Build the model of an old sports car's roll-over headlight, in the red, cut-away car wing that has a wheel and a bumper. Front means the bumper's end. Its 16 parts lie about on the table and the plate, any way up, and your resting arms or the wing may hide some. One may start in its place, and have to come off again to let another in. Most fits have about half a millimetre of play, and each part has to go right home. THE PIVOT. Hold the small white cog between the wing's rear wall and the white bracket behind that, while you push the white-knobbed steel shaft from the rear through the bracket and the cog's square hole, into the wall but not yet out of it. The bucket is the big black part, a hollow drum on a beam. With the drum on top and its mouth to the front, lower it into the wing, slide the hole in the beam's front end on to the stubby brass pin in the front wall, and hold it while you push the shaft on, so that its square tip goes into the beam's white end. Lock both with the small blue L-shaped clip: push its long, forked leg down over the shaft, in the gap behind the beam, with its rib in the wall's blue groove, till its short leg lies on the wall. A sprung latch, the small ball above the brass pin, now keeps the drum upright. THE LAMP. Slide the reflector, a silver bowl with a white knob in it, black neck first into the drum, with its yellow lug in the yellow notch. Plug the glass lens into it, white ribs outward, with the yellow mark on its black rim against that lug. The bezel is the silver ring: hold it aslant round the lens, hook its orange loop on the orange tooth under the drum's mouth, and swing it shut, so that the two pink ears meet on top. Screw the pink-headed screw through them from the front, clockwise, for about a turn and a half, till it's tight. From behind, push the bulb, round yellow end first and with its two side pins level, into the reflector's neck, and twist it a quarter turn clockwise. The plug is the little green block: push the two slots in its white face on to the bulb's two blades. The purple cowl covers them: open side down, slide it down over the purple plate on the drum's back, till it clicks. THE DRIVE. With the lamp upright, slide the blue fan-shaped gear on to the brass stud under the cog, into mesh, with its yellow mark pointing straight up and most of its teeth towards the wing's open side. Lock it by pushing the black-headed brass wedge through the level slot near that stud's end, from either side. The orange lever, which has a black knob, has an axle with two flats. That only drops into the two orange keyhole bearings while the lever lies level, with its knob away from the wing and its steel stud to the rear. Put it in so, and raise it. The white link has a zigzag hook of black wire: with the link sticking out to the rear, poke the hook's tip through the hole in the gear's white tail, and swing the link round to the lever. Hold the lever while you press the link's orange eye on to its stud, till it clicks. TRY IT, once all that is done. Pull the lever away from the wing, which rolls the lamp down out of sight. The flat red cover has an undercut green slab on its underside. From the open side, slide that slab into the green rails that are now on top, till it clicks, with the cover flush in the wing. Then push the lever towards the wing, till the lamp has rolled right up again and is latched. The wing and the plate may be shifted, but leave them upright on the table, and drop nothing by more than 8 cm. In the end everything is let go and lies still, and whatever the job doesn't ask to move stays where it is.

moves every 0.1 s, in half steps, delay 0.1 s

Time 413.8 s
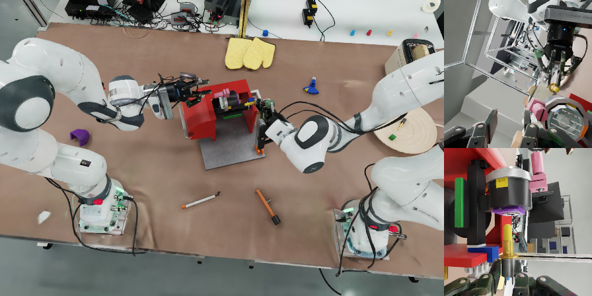C564 R546714409462526589493403525018e661618348 L500696413598492516515588456034e396607338

R494498501 L470564459467484513500
R494498499 L470558457473488513500
R494498499 L468552457479492512500
R496498498 L468548459483496514500
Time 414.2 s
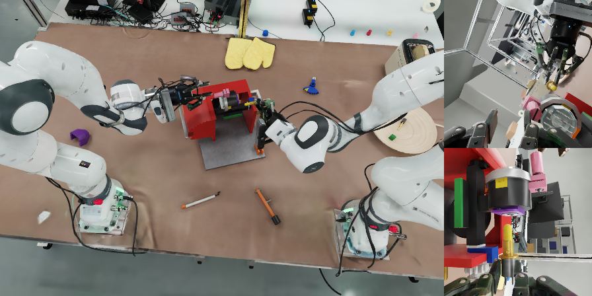C564 R546714409462526589493403525018e661618348 L500698413598493521517585450034e396607337

L468548461485496513500
L468546461487496513500
L468546461487496513500
L468546461487496513500
L468546461487496513500
L468546461487496513500
L468546461487496513500
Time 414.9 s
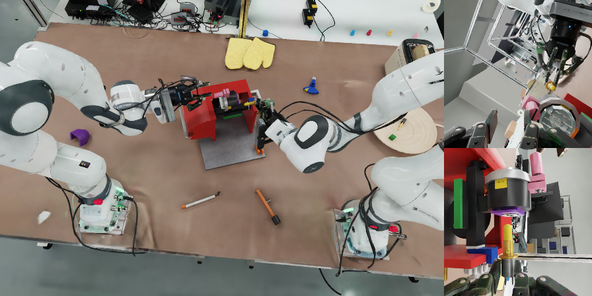C564 R546714409462526589493403525018e661618348 L500699412598494521517584448034e396607337

L470538461489496511500
L475528466493498507500
L482516476496498504500
L487512485
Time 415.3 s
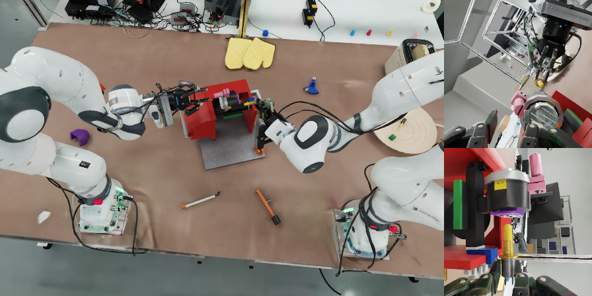C564 R546714409462526589493403525018e661618349 L497703409597498523514583445034e396607333

L491512489
L493514491
L493514491
L495512490
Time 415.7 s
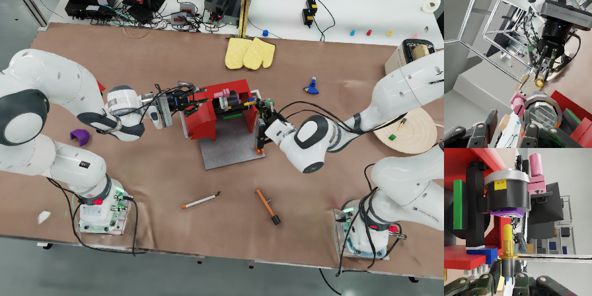C564 R546714409462526589493403525018e661618349 L497703409597499523514583445034e395607332

L495510492
L495508492
L495508492
L495508492
L495508492
L495508492
L497506494
L498504496
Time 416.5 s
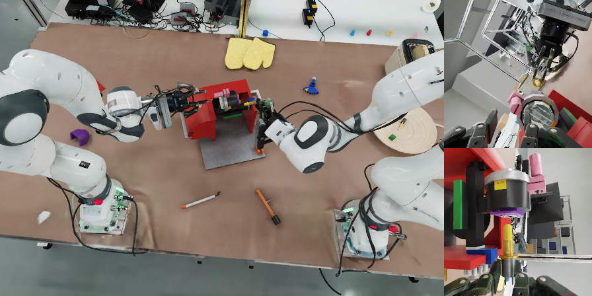C564 R546714409462526589493403525018e661618349 L496704408597499523514582445034e395607332

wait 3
L504500502506500501500
L508500501512502503500
L514500505525500506500
L519502506535500509500
